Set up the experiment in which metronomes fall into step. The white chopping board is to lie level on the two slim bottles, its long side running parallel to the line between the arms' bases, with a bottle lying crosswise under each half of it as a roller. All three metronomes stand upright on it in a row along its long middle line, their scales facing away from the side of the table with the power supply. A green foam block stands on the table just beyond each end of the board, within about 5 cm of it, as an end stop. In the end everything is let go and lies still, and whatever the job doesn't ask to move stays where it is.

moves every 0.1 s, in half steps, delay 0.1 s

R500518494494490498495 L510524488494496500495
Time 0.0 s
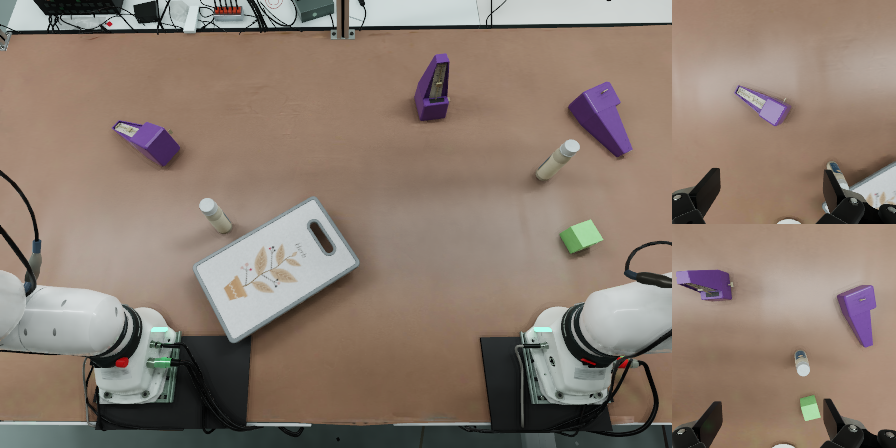C570 R625636405497600494600503508089e630594296 L372630403496600501600504495090e369591289

R500538488490480498495 L518550476488494500495
R500556482486472496495 L528574464484490500495
R498566478482466494500 L536586456480488500500
R498568476482464492500 L538586452480488498500
R498566476482464490500 L540584452482488498500
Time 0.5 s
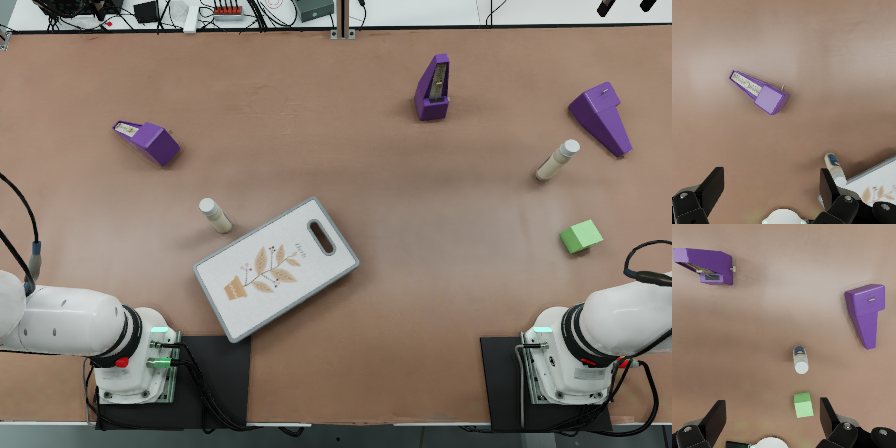C570 R625643404499599487598504520084e630594297 L374640399496600492600504498085e370591289

R500562474482464490500 L542582452482488496500
R502560474482464490500 L542582452484486496500
R502560474482462490500 L542582452484486496500
R502560474484462490500 L542582452484486496500
R502562474484462488500 L542580452484486496500
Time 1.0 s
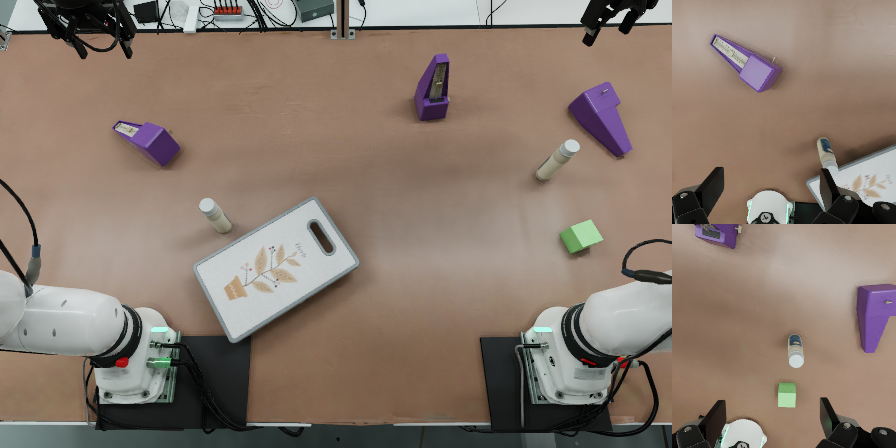C570 R625656400506597477592503540084e629595299 L380656391498598478600504504085e370591289

R502570474482458486500 L542580452482486496500
R502580474482454484500 L542580454482486496500
R502590474482450482500 L542582456482486496500
R502594474482448480500 L544584460484486496500
R502594472484446480500 L544584460484486494500
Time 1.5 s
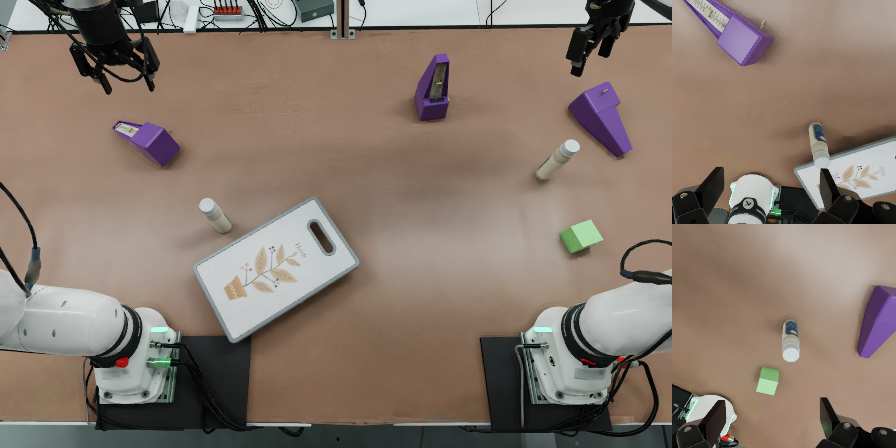C570 R625670395521593469579503561084e627596301 L386671382501594466599503511085e371592290

R502592470484446478500 L544584458482486494500
R504590470486446478500 L544584458482486494500
R504590470486446476500 L542584458482486494500
R504590472488446476500 L544584460482486494500
R504590472488444476500 L544582460482486496500
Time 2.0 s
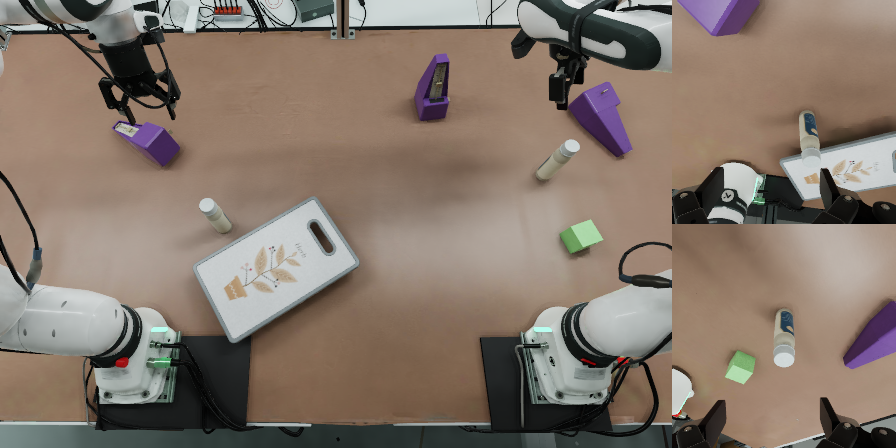C570 R624688390543585470556501583084e624596301 L392687375507589455598502518085e372593293

R504588472490444476500 L544582460482486496500
R506588472490446474500 L544582460482486494500
R504588472492446474500 L544584460482486494500
R504588472494446474500 L544584460482486494500
R502588474496446474500 L544584458482486494500
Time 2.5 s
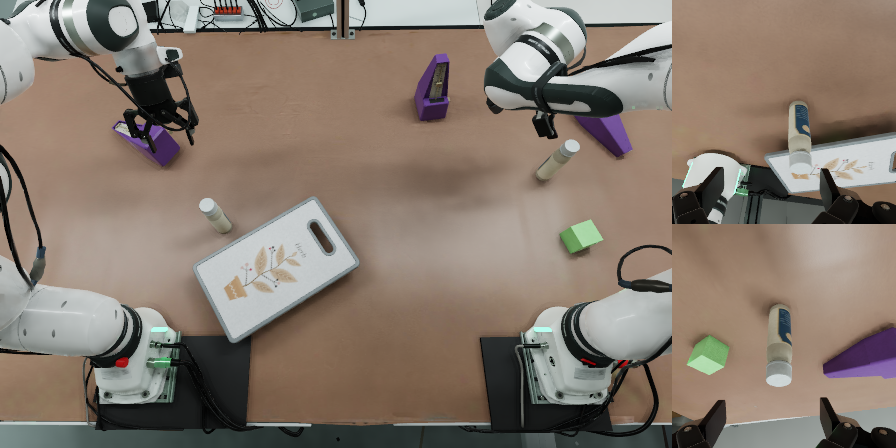C570 R625708385565574484523501597084e620597301 L399705366514582444597501526085e373595300

R502584474498448474500 L544580460484486494500
R500558480500462480500 L534556472488490496500
R500552482502468482500 L532550476490490496500
R500544488504470484500 L530542478490490496500
R500542492506472484500 L530540480492490496500
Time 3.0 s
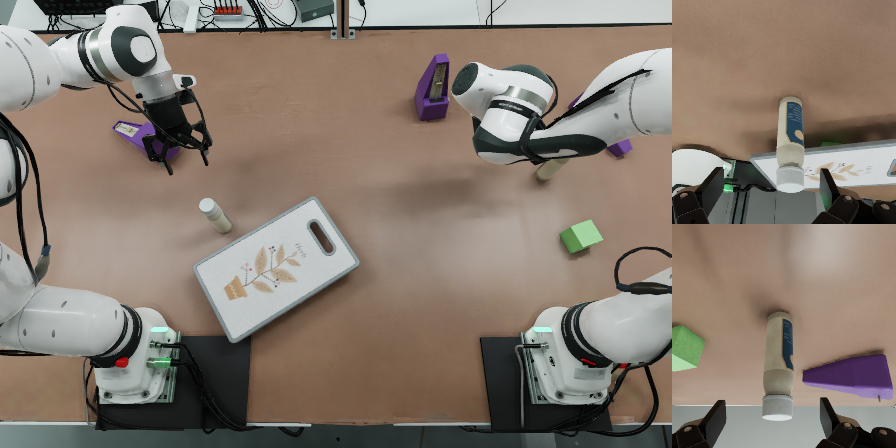C570 R625720381576565499499502600084e618598303 L403716361519576438595500530085e373598306

R498538490504476488500 L526536482492492498500
R496530492504482490500 L524532484494494498500
R496520496504486492500 L524526488496494498500
R496514500506488494500 L522522490496494498500
R496510500506488494500 L522518490496494498500
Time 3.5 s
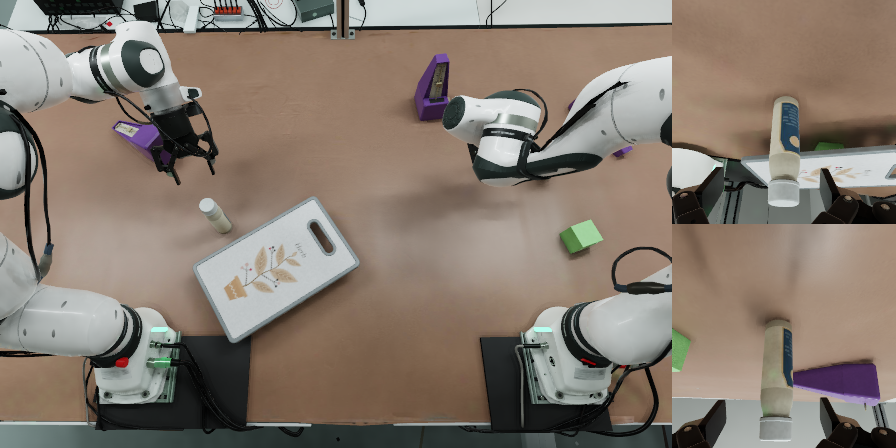C570 R625727380579560509488502599084e616599304 L405723358522573435594500533085e374600309

R496510498506490496500 L520516490496494498500
R496510496504490496500 L520518490498494498500
R496510498504490496500 L520518490498494498500
R496508498504492496500 L518514492
R496504500506494496500 L516508496
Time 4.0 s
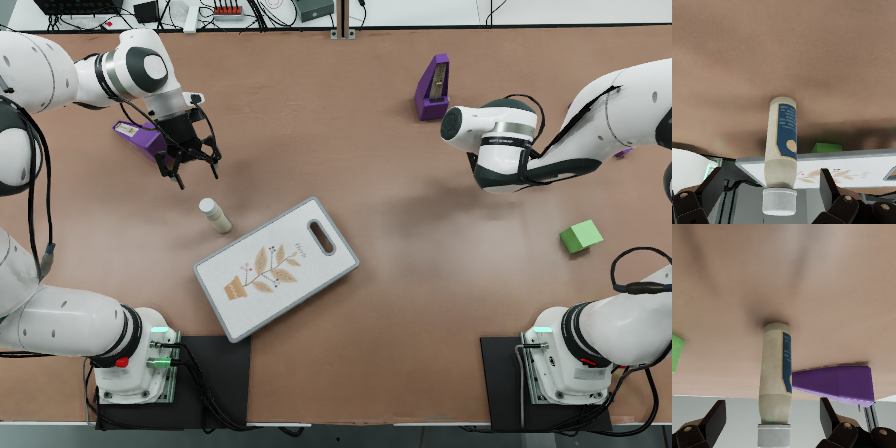C570 R625729379580559512483502599084e615599305 L407726356524571434594500535085e374601311

R496502500506496498500 L514504498
R496500502504496498500 L512502500
R496500502504496498500 L512500500
R496498502504496498500 L512500500
L510500498
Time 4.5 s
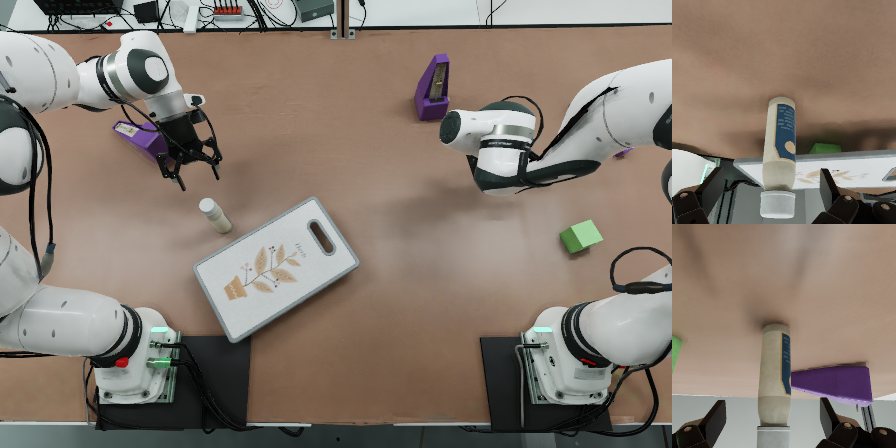C570 R625729379580558514482502598084e615599305 L407726356525570434594500535085e374601311

L508500498
L504500498
hold
hold
hold
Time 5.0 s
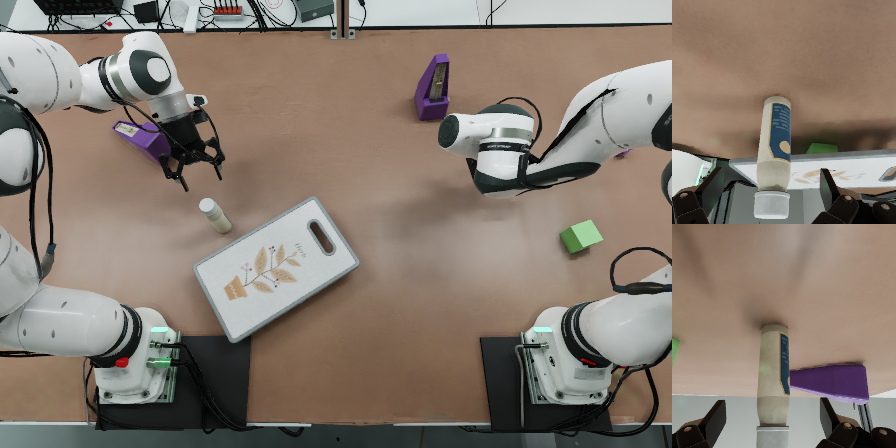C570 R625729379581557516481500598084e615599305 L409727356526571434593500536085e375601311

hold
R526516502 L504520480
R550534506 L512540460
R568548508 L518556444
R582560510 L522564434
R586566510 L524566430
R572558508 L520554442
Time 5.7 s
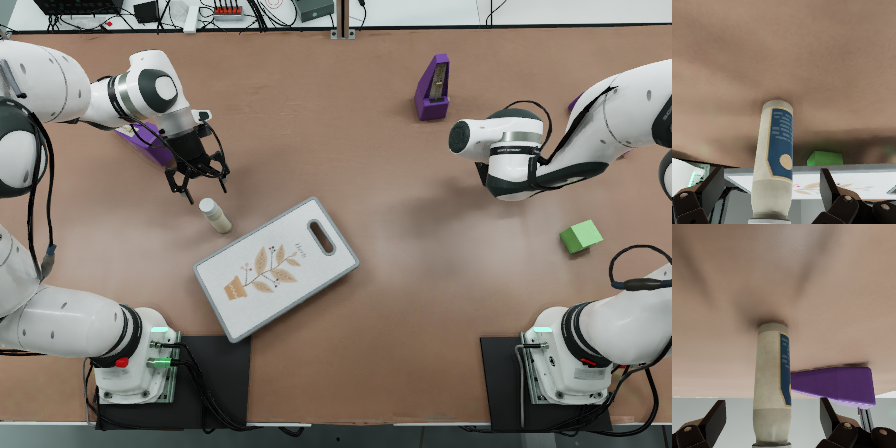C570 R633734380581556517480500598084e616600308 L411735349526571434593501538085e376601311

R558548506 L516544454
R544538506 L514536464500504496500
R528524506 L510524478500506496500
R518514504 L508516488500506496500
R512508504 L506510496500506494500
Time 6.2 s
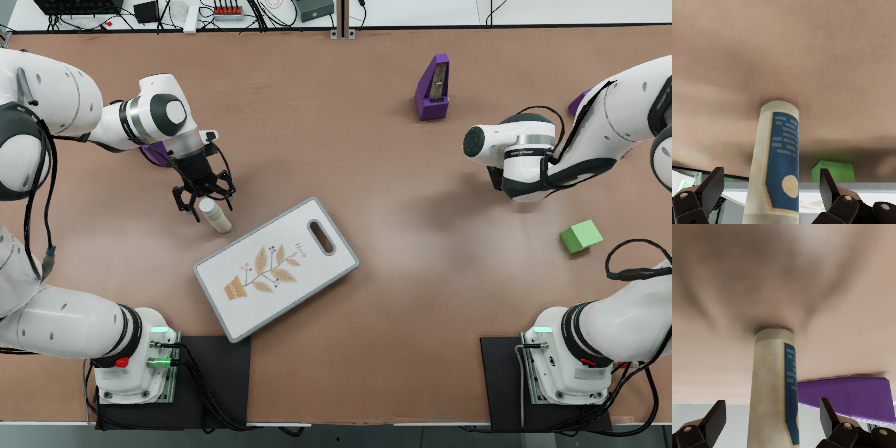C570 R642742381581557516480500598084e618603313 L413742341525571434592503538085e377601311

R508506504 L506506500502504494500
R508506504 L506506500502504494500
R510506504 L506506498500504494500
R510506504500502502484 L504504498500504496484
R508506502500502502484 L504504498500504496484
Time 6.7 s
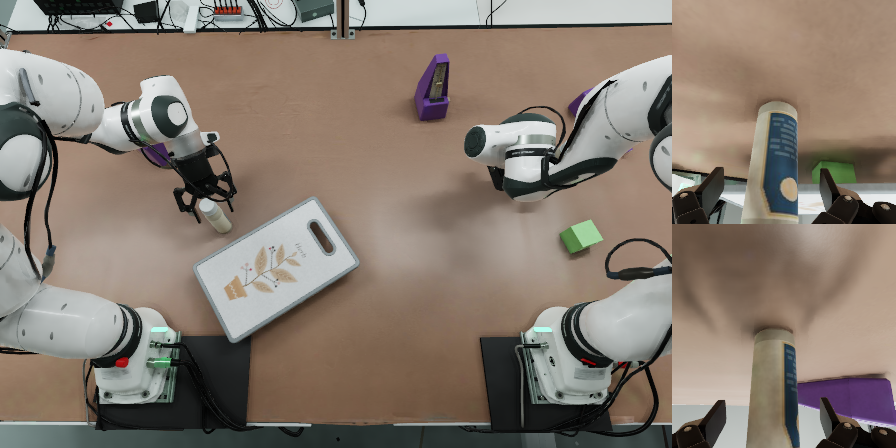C570 R643742382581557516480500598084e618603313 L414742340525571434593501537085e377601311

R504504502500500500460 L502504500500502498460
R500502502500500500460 L500502502500500498460
R498502502500500500460 L500500502500500500460
R498500502500500500460 L498500502500498500460
R498500502500500500460 L498500502500500500460
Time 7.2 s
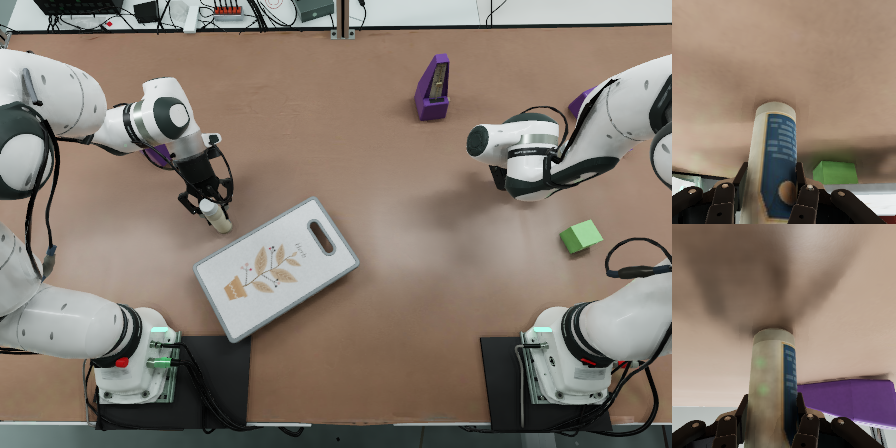C570 R644743382580557516481500598042e619603313 L414743340525571434593500536043e377602312

R498500502500500500460 L498500502500500500460
R494478500500500500460 L498476504500500500460
R490454500 L498452508
R490426500 L498422506
R492396498 L498394504
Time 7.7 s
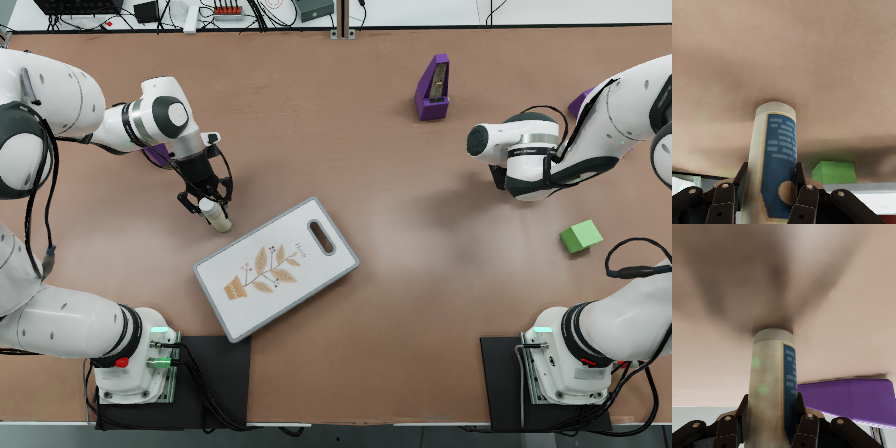C570 R644742382580558516481500598042e619603313 L414742341526571434593499536043e377601311

R496402492 L496408500
R498420484 L494430498
R500446476 L494458494
R502466468494502498490 L492478490498498506490
R502474468494502498490 L492486486496498506490
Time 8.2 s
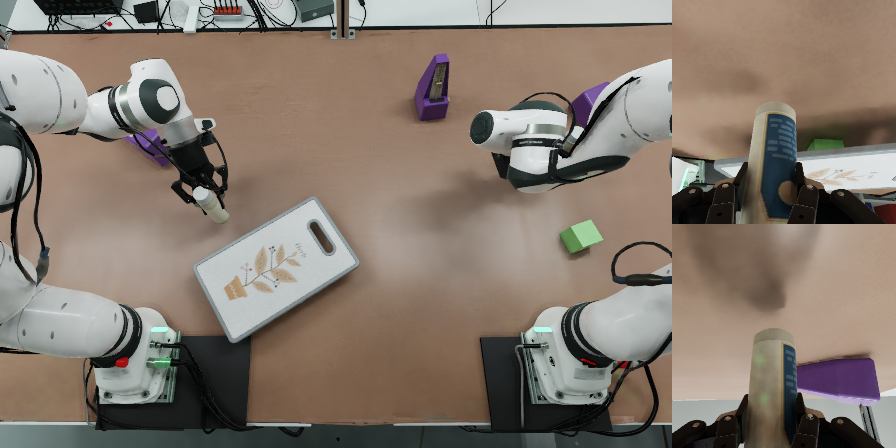C570 R643733385580558518480497598042e620599307 L415731343527571435593497535043e376598305

R502474470494502498490 L492486486496498506490
R502474476 L492486490498500506490
R500476486 L492488494
R500484492 L492490496
R500492498 L494494496
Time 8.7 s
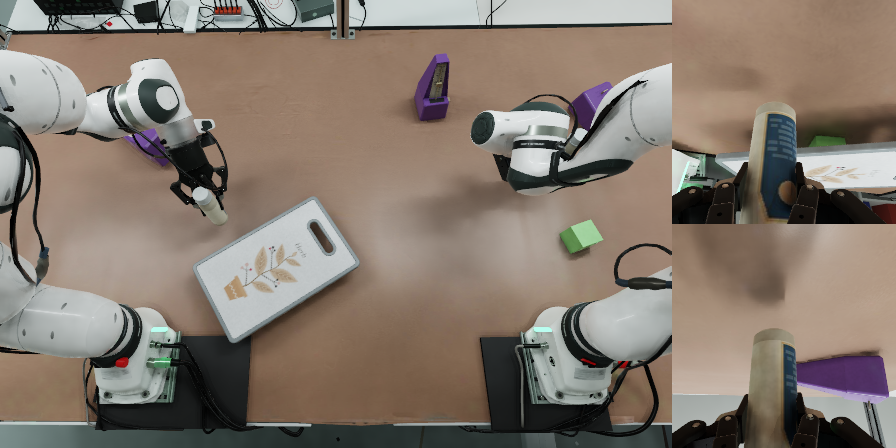C570 R643730382580557516481500598042e620598304 L414730341526570434593499536043e376598304

L496498498
R500506502
R500508504
R500508504 L502504500
R500508504 L502504502
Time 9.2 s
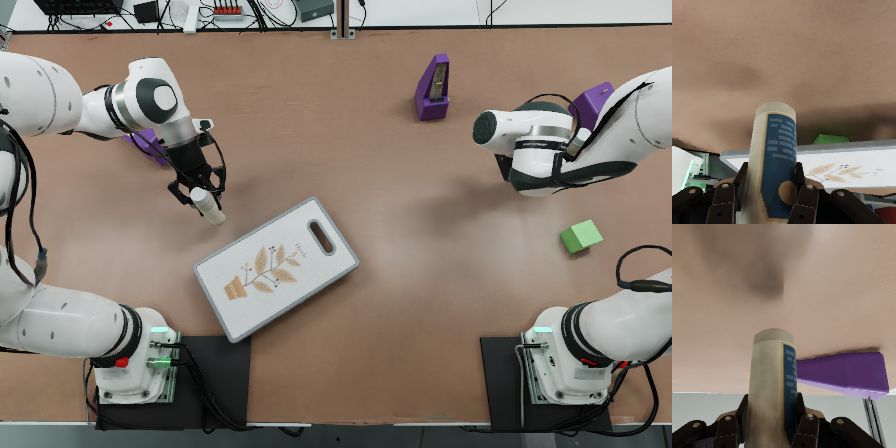C570 R643729381580557516480500598042e621597302 L414729341525571434593500536043e375597303

R500508504 L502504502
R498508504 L502504502
R498508504 L502504502
R500508504 L502504502
R498506504 L502504502
R498506506 L500504504
R498504506 L500504504
R498502508 L500504504
R498500506 L500504504
R500500504 L500504502
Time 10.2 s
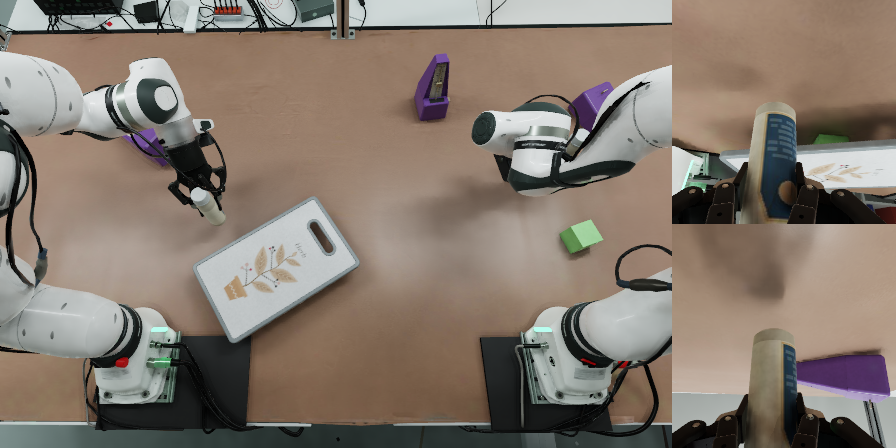C570 R643730381580558516480501598042e621597303 L414729341525571434593500536043e376597303

L502502502
hold
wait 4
R484502512498494506490 L518500512504500502490
R468504522496488514490 L534500520508502502490
R444508538492476524490 L560498532516504506490
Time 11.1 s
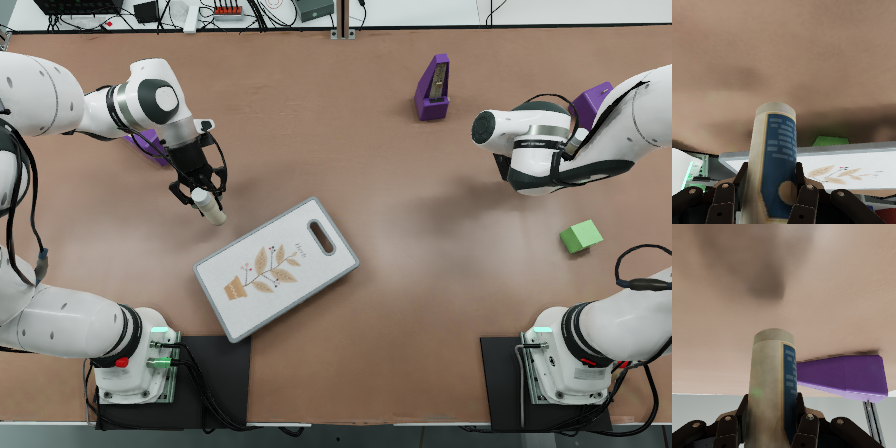C570 R642730382579559516480500598042e621597303 L414730341525572435593500536043e376597303

R428506546488468532490 L580498538520504508490
R422502550486464536490 L592496542524506508490
R420496548484462538490 L594494542524506508490
R420490540482462538490 L590494544526506508490
R418488534480460538490 L586494546526506508490
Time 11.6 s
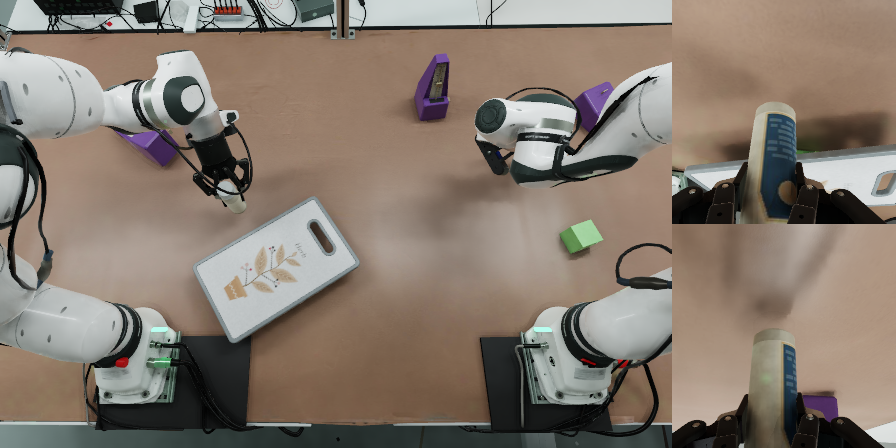C570 R628735391562575525462501593042e622597303 L429730348519581445595500533043e380597302

R420488528478460536490 L584494546526506510490
R420488524478458536490 L586494546526506510490
R420490518478458534490 L588496546528506510490
R420490514476458534490 L590498546530506508490
R422492506476458532490 L592498544530506508490
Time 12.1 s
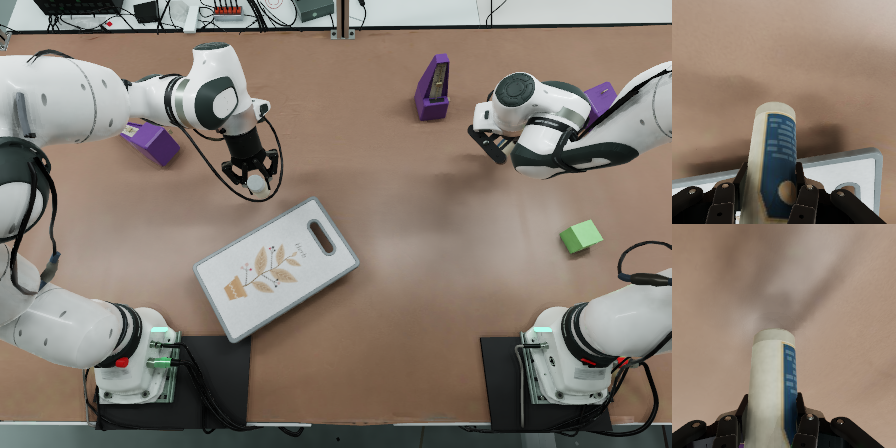C570 R612737397535590524441502581042e624597302 L445729356512591460596500528043e385597301

R422492504474458530490 L592498544530506508490
R422496500472458530490 L592498542532506508490
R422500496472458528490 L594500542534508508490
R422504492470458528490 L594500540536508508490
R426510488468460526490 L596500538536508508490
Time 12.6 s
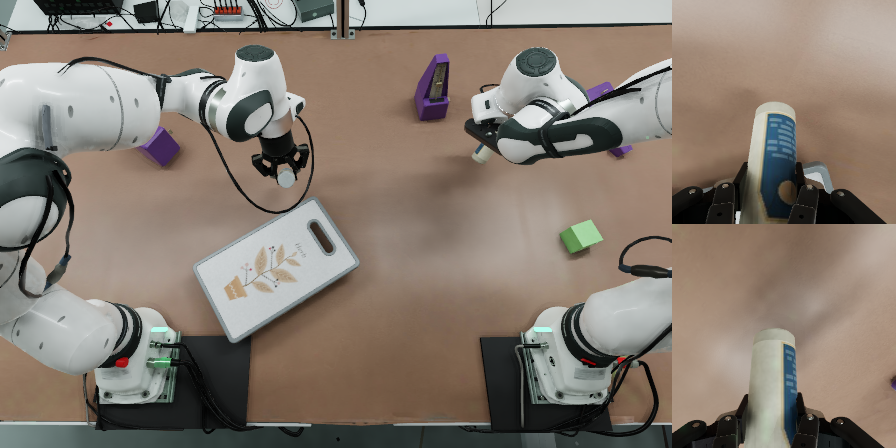C570 R598737396512599512423501564042e624597303 L462729364505598481597500523043e391599301

R428512482464460524490 L598500536540508508490
R428510478462460522490 L598500536542508508490
R428510472462458522490 L598500534544508506490
R426508468460458522490 L598500532546508506490
R428508462460460520490 L594502528548510506490
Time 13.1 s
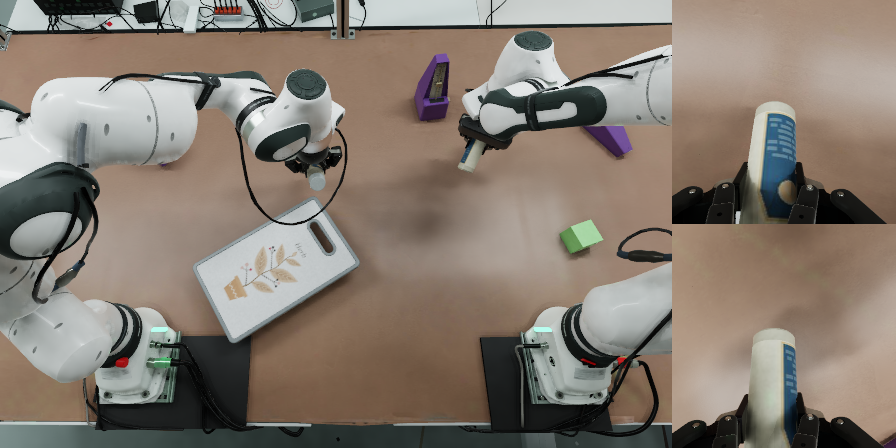C570 R586739390498600491410503543042e625600309 L480729369498600508599500517043e399602301

R428508456458460520490 L592504524552510506490
R430508450458460518490 L586514516552510504490
R430508444456460516490 L582522508552510504490
R432510440456462514490 L574536502552510504490
R434512436456462514490 L568546498552510504490
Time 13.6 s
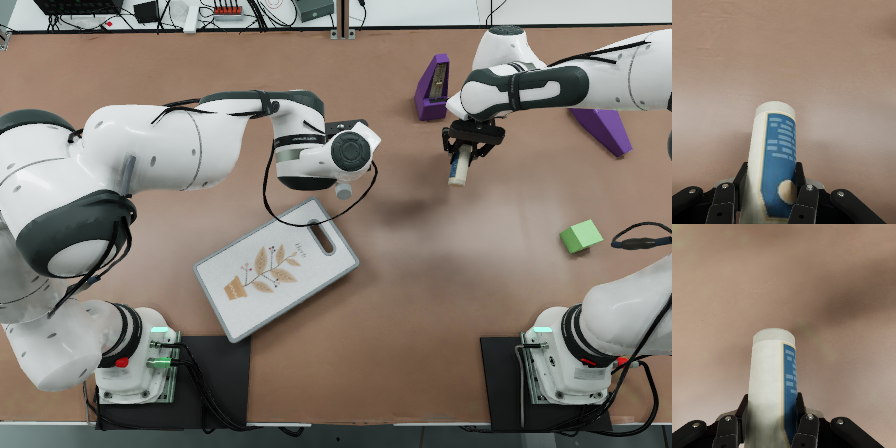C570 R576741379497593464402504519042e625606319 L496731370496591542600500510043e410607297

R438530440460466512490 L560560494550510502490
R444546444464468510490 L552572494544510502490
R460540464476478508490e504562560 L534554500530506500490
R474542482484484506490e510556552 L522552508522504500490
R488538496490488504490 L512544516516502500490
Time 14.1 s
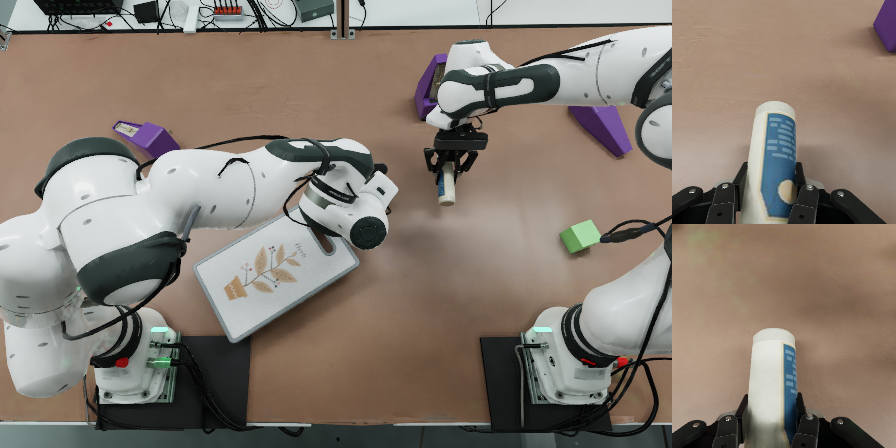C570 R566748368501583445400502501042e623616329 L505743366498576565600500503043e423615292

R498534502494492504490 L506538520514500500490
R500524502496494502490 L504530516510500500490
R500518502 L504528512508498500490
R500514504e522522518 L502524510
R500512506e524520518 L502520510
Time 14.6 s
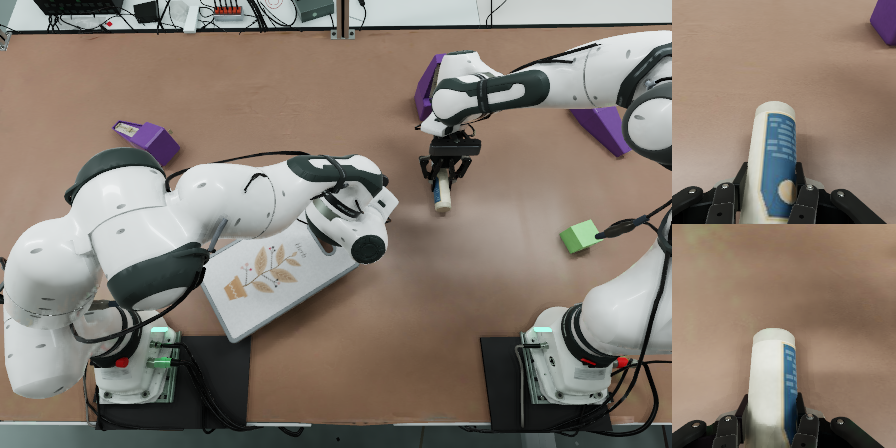C570 R565755367501581442400501499042e623622334 L507751366499572570600500502043e429621292

R498510506 L500516512
R496506506 L498514512
R496502506 L498514512
R496502506 L498516510
R496502506 L500514510
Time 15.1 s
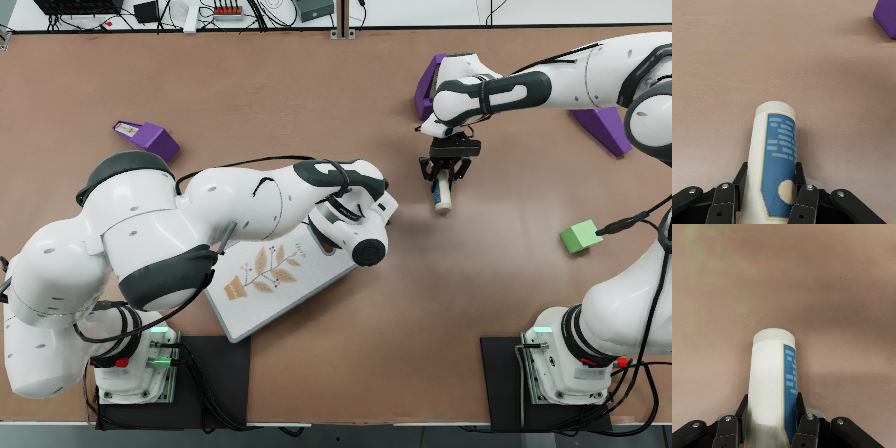C570 R566756367502581441400500497042e625624336 L507755366499571570600500502043e431623292

R496502504e520512510 L500510510
Re518510508 L498508508
L498508508
L498508508
L498508508
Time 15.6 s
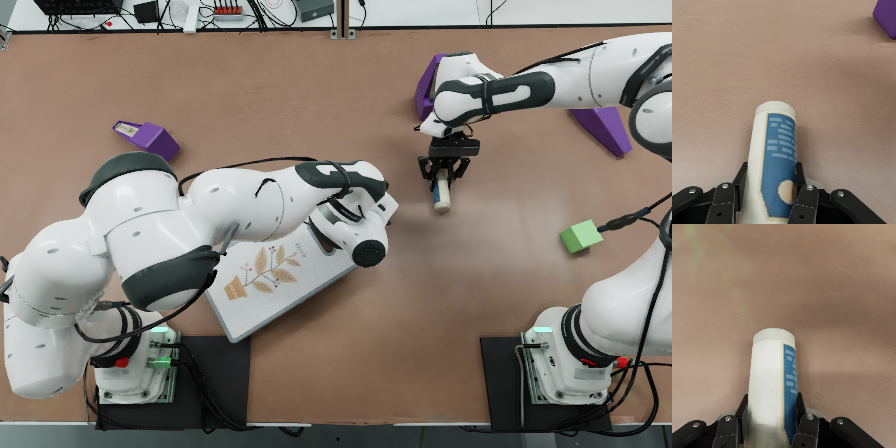C570 R565756368502581442400500497042e627625337 L507755367499571571600500502043e431624292

L496508506
L496508504
L496508502
L496508500
R500500500500500500525 L498504500500500500525
